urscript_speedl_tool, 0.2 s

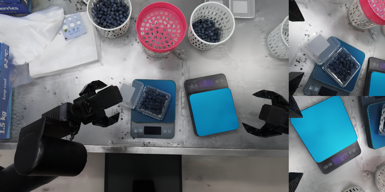R 385 727 35, -27 92 27, 31 -18 93, 103. L -103 698 65, 33 91 25, 41 11 -91, 98. Camera 878, 2 99 11, 100 -2 0

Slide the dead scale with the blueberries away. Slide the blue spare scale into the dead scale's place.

speedl(in_tool([-0.031, -0.006, 0.044, 0.16, -0.16, -0.27]), a=5) # right
rq_move(0) # right
speedl(in_tool([0.045, 0.034, 0.055, -0.15, -0.14, 0.26]), a=5) # left
rq_move(13) # left
